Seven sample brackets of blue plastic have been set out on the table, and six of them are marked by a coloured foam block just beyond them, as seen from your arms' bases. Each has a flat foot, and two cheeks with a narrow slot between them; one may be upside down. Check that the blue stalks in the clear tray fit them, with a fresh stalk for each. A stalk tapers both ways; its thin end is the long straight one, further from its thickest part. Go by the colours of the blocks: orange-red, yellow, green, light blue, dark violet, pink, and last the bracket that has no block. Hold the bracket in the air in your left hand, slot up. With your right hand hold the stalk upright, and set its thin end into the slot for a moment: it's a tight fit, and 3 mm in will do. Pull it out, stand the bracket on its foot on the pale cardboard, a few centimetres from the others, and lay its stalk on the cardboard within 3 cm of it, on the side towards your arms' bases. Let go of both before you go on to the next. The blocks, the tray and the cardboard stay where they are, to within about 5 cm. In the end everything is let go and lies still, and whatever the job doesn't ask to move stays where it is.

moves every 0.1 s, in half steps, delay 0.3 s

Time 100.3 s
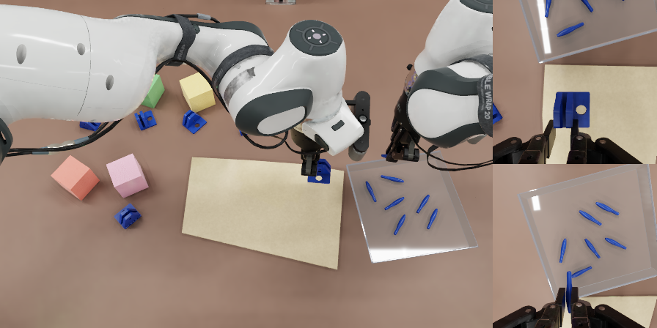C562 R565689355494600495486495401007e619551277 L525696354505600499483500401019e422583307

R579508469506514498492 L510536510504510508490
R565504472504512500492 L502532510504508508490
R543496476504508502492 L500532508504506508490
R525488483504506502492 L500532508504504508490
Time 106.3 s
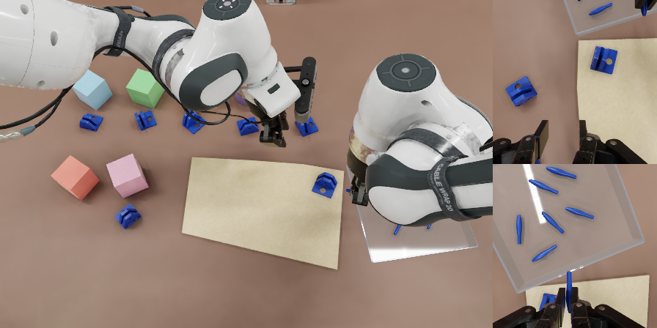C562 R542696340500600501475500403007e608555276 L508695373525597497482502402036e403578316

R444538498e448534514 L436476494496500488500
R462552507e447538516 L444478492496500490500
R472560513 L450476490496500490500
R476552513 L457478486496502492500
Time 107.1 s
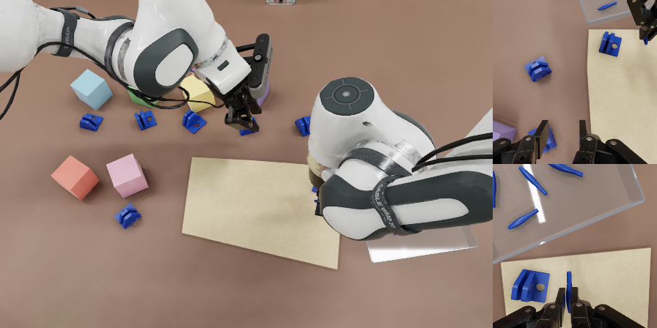C562 R530707339502600501475501403007e596563280 L495691380536593494484500401036e391574318

R490518504 L485490473
R490516502 L483490475
R490516500 L481492477
R492514502 L483496481
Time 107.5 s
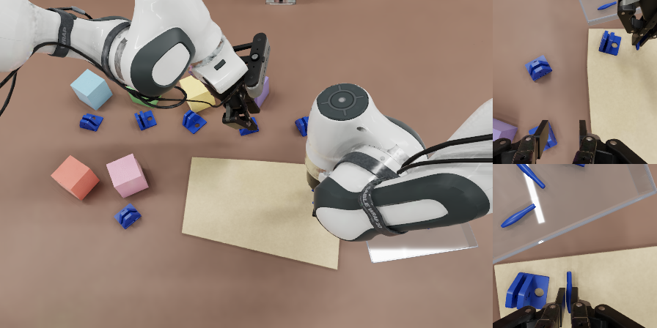C562 R529711340502600501474501404007e593566281 L495691379537593494484500401036e390573318

R496514502 L489500486
R496512502 L496502492
R496512502e486506493 L504502498
R496510502e486506491 L506502502
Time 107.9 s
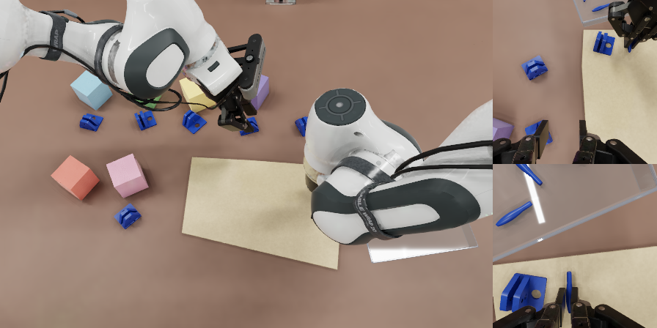C562 R529713340502600501474501404007e591567281 L493689376537593494483500401036e389571316

R496508502 L506502504
R494506500 L506502504
R494504500 L506502504
R496502502 L506502504
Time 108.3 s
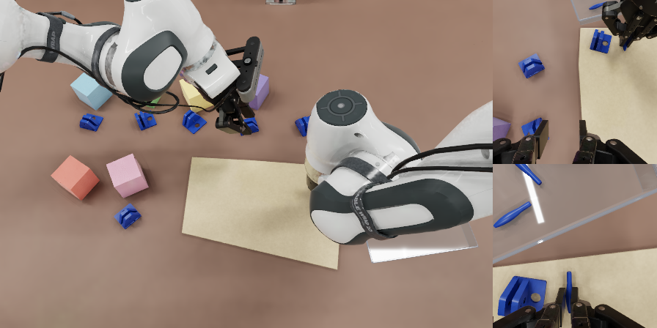C562 R530714340502600500474501404007e590567280 L492689376537593494483500401036e388570315

R498502502 L506502504
L506502504
L506502504
R502502496 L506502504
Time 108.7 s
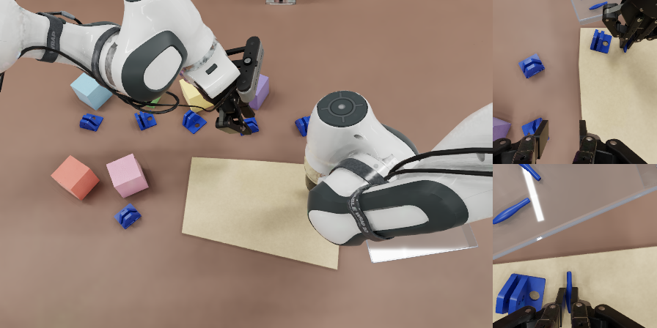C562 R529714340500600500474501403007e590568280 L492689376537593494483500401036e388570315

R502502496 L506502504
R502502496 L506502504
R502500496 L506502504
R502500496 L504500502
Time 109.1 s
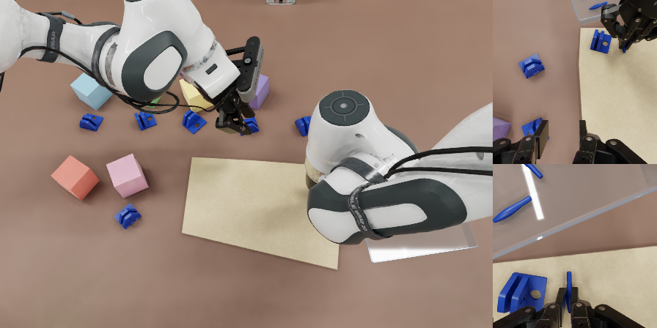C562 R529714341500600500475500403007e589568280 L493689376537593494483500401036e388571316

R502500496
R502500496
R502500496
R502500496
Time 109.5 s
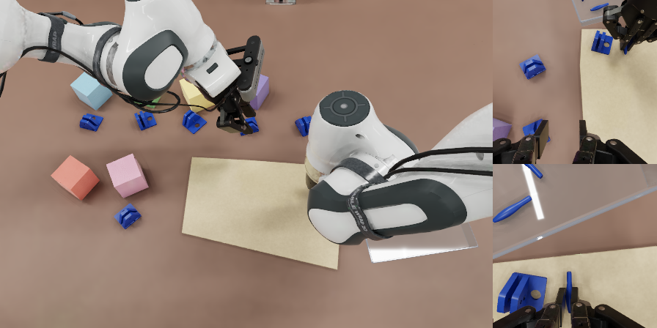C562 R529714341500600501475501403007e589568280 L493689376537593493484500401036e388571316

R502500496
R502500496498500498514
R502500496498500498512
R502500496498500498512
hold
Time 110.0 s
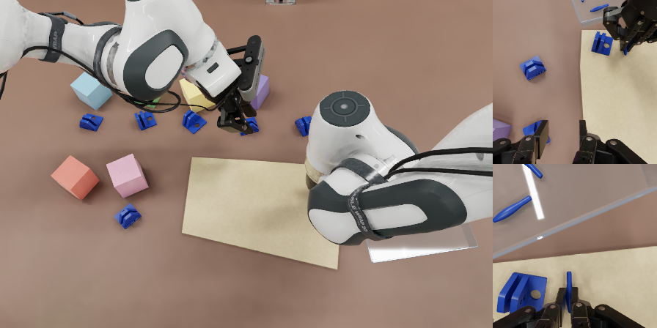C562 R529714341500600501475501403007e589568280 L493689376538592493483500401036e388571316

hold
hold
hold
hold
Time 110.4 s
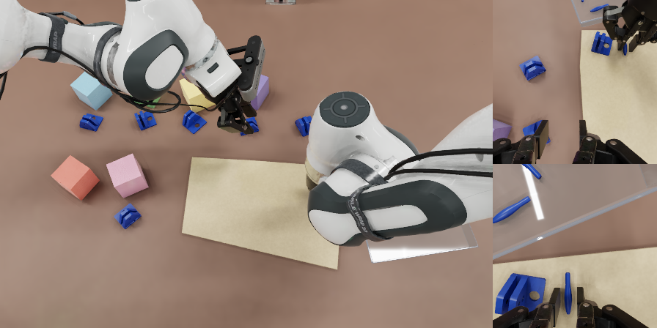C562 R529715340500600501475501403019e589568280 L493689376538592493483500401036e388571316

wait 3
R502492500 L472500509500496502505
R502484500 L447500520500494502505
R500472498 L419500529500474504505
R500458496 L399498534500456506500
R498438492 L391496530500434506500
R498416492 L391494524502420506500
R498396490 L393494516504412504500
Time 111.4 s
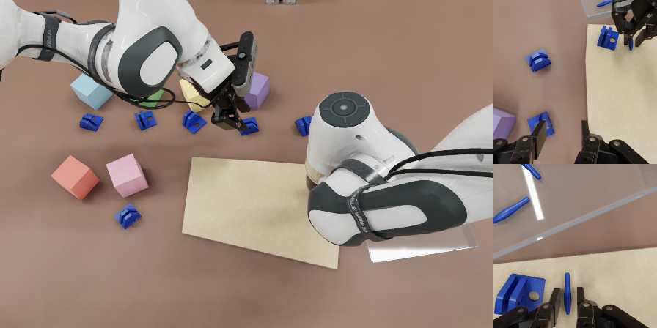C562 R529714340500600500475500403019e590567279 L487690381537593496491499400041e387570315

R502384488e550442450 L394494514504410502500
R526408499502496500508e551450460 L396498512506410498500
R548434510502490500508 L396504514506412494500
R563462516502466500508 L402514512506428492500
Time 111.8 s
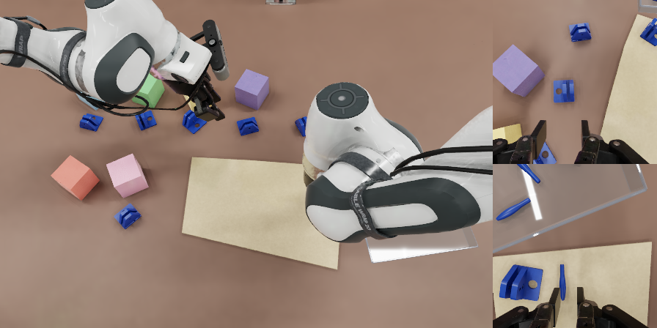C562 R527705338500600499476499403019e593563276 L473691388534593511532499405041e386565310

R571478523502444500500 L408524509506444492500
R569480530502418500500 L426526505504466494500
R567478534502398502500 L440526502502480496500
R563474534504386502500 L464516495500488498500
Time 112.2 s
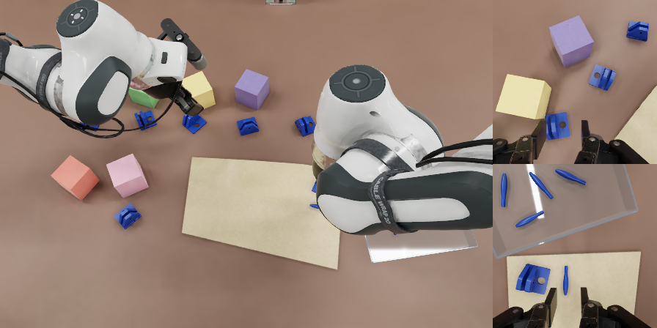C562 R533699338500600499490499401027e597559273 L459693392530592525564500424041e388561305

R557472532504380502500 L480510495500492496500
R553472528504378504500 L490506492502494496500
R551472526504376504500 L494506492502494496500
R549472526504376504500 L494506490500494496500
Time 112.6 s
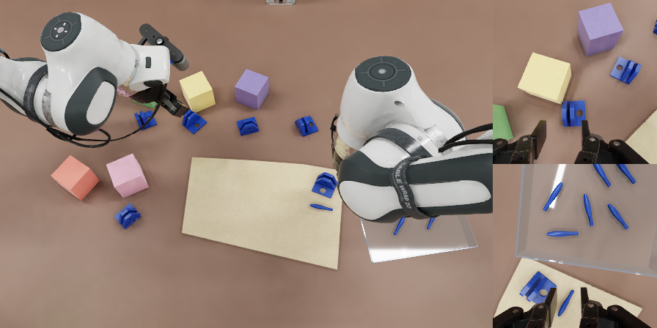C562 R543700342501600498543498410027e601557275 L453695394528592528569500428041e388561305

R551472526506376502500 L494506490
R549472528506376502500 L494506490
R549472526506374502500 L496502494
R549472528504374502500
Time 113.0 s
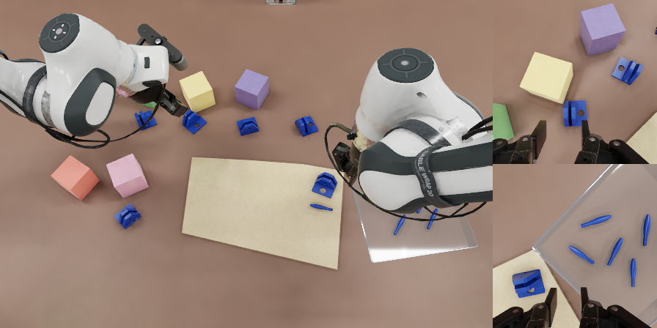C562 R550699344500600498589499454027e606556277 L453696393528592528570500429041e387561305

R551474528506374502500
R553476530506376502500
R557480532506376502500
R559484532506380502500
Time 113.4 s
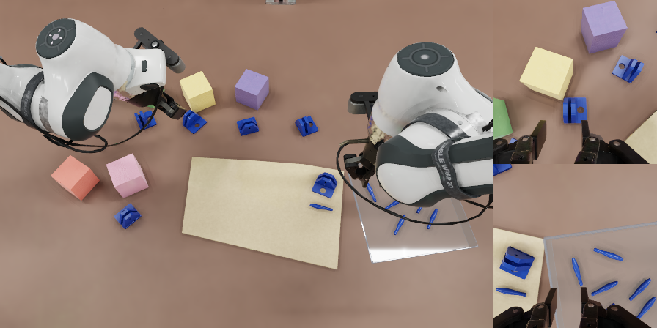C562 R557699347500600497598500518027e610555279 L452696393529591529571499430041e387561306

R559488532506382502500
R555492530506398502500
R551494528506412502500
R545496528506440500500
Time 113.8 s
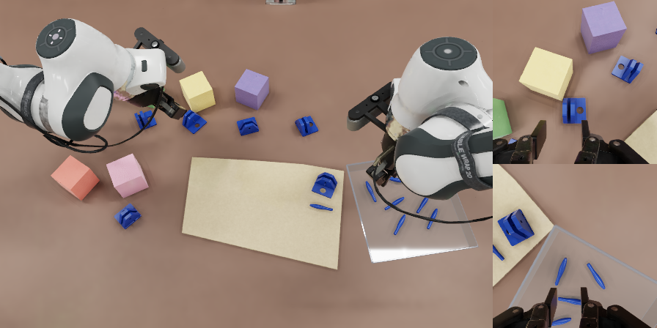C562 R566700350500600497568502573027e613554280 L452696392529591528571499430041e387561306

R539498527506462500500
R525494523506480500500
R513492520506488500500
R505488518506492500500
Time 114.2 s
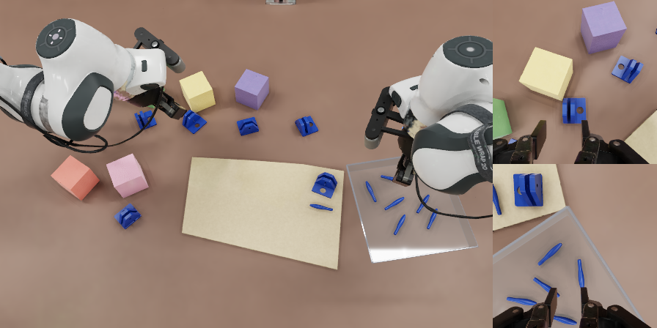C562 R573702353500600497538503592027e616554282 L452696392529591528571499430041e387561306

R503488518506494500500
R503488518506496500500
R505488518506496500500
R505488516
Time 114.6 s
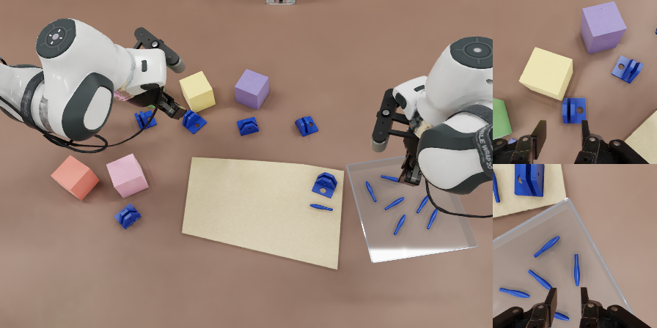C562 R574703353500600497535503594027e617554282 L452696392529591528571499430041e387561306

R502490510
R500490506
R498492502
R496492500
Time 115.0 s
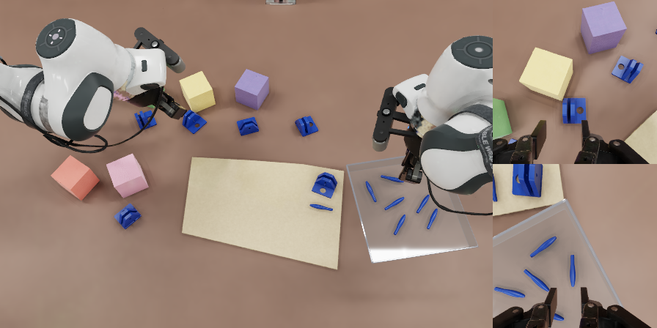C562 R575702355500600499532500595027e617554283 L452696392529591529571499430041e387561305

R498494500
hold
hold
hold
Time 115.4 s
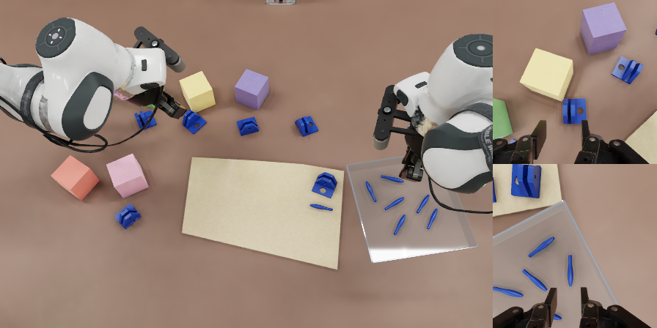C562 R575701355500600500532500595027e618554282 L452696393529591529571499430041e387561305

hold
hold
R492526502 L508522506
R484550507 L516542509500498502500
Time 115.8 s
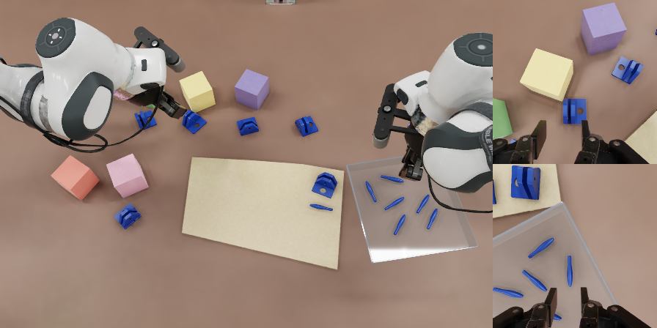C562 R575701355500600500533500594027e618554282 L452696393529591529571499430041e387561305

R482550507 L516542511
R480562509 L525556515500496500500
R480566513 L529562517
R481562515 L527560521
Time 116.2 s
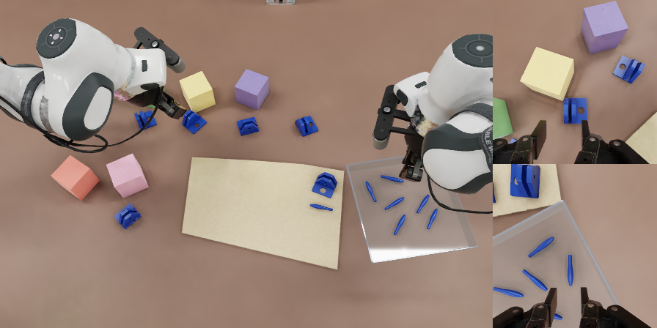C562 R575703355501600500533500594027e617555283 L452698393528592528572500430041e388562306

R483556517 L521560519
R485546517 L517554517
R485538515 L515546515
R487530514 L513536514
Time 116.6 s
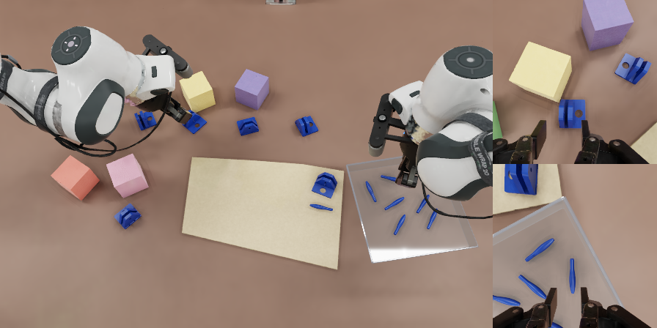C562 R574709354501600499533500594027e615557286 L454704394528592528573499431041e391566310

R488530512 L510530512
R488530510 L510530510
R488530510 L508528508
R488532510 L508528506
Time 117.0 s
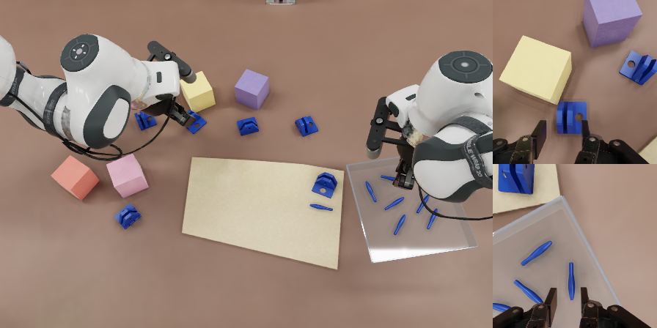C562 R574710355501600499533501594027e614559288 L455708394528592528573498432041e393569313

R490532510 L508530504
R490532508 L508526506
R490532508 L508522506
R490530510 L508518508
